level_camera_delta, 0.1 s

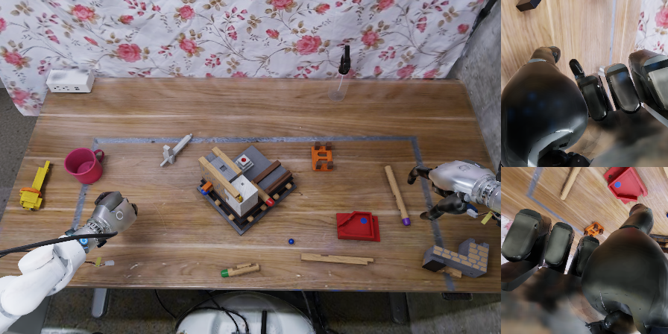R 378 771 350, -26 97 -2, 9 0 -100, 70, tips -6 -132 242, -7 -217 242, 9 -150 145, 31 -152 139, 49 -153 126. L -358 957 391, -39 81 44, 58 -15 80, 18, tips -31 157 224, -30 184 221, -17 159 128, 3 163 122, 21 171 111. Camera 1041, 0 87 49, 100 0 0

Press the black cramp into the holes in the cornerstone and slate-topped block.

R500500500500500500501t500499500i500500500m500500500 L474511492498512512502t500501500i500500500
